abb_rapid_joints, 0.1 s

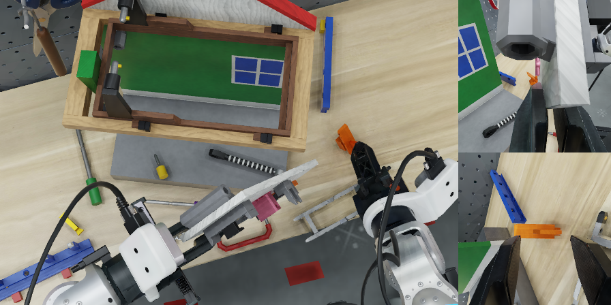R joints -7 -20 32 1 90 -30 -23, 262 -153 47, 82 -10 -57, -56 -36 -74, 42. L joints -12 36 -20 4 -24 -22 -50, 218 38 155, 32 -94 -11, -95 -32 -6, 7. Camera 116 59 791, 26 -6 -96, -24 -97 0
T_ROB_R: MoveAbsJ [-7.2,-19.8,32.1,0.8,89.6,-30.0,-23.4], vmax, fine, tool0;
T_ROB_R: g_MoveTo 42.0;
T_ROB_L: MoveAbsJ [-12.3,36.5,-20.4,4.5,-24.2,-21.8,-49.8], vmax, fine, tool0;
T_ROB_L: g_MoveTo 7.0;

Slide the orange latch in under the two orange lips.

T_ROB_R: MoveAbsJ [-9.3,-19.0,31.1,4.4,91.2,-29.4,-22.0], vmax, fine, tool0;
T_ROB_R: g_MoveTo 43.3;
T_ROB_L: g_MoveTo 0.0;
